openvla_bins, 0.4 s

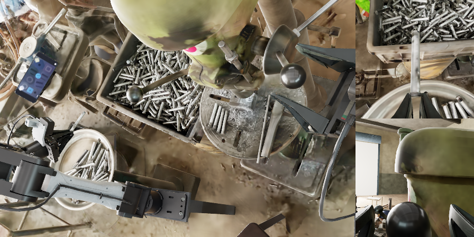R 156 -59 480, -88 -45 11, 45 -89 -3, 70. L -340 48 1106, 66 -44 60, 75 42 -51, 10. Camera 1672, -43 -25 -87

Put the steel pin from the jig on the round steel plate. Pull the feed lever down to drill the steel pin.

128 128 128 128 128 128 182 103 153 143 121 122 112 0
